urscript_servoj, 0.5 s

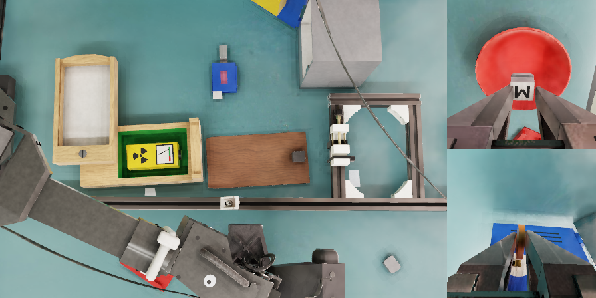R joints -33 30 -15 1 75 89, 264 -55 99, 0 0 -100, -54 -84 0, 5. L joints -25 39 -23 0 75 -24, -221 -5 69, 1 1 -100, -100 1 -1, 18. Camera -162 14 804, 18 1 -98, 1 -100 -1
servoj([-0.5785, 0.5186, -0.2555, 0.0099, 1.3056, 1.5560]) # right
rq_move(234) # right
servoj([-0.4430, 0.6812, -0.4043, -0.0049, 1.3021, -0.4221]) # left
rq_move(187) # left

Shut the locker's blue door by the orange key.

servoj([-0.4591, 0.5367, -0.2969, 0.0098, 1.3251, 0.9814]) # right
rq_move(252) # right
rq_move(255) # left
